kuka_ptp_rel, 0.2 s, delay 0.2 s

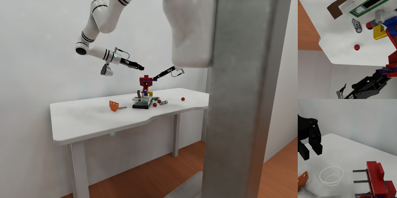R joints -6 103 -122 -105 53 26 -28, 348 -55 164, 61 61 -50, 67 -74 -8, 26. L joints -52 -93 -48 -14 -149 97 120, 327 69 230, -15 -93 -34, 99 -13 -9, 16. Camera -428 576 273, 78 -58 -24, -60 -80 0

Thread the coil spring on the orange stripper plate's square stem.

R: PTP_REL {A1 -2.30, A2 -3.02, A3 -0.10, A4 -3.22, A5 1.64, A6 -0.45, A7 -0.34}
R: GRIP(26.5)
L: GRIP(15.1)
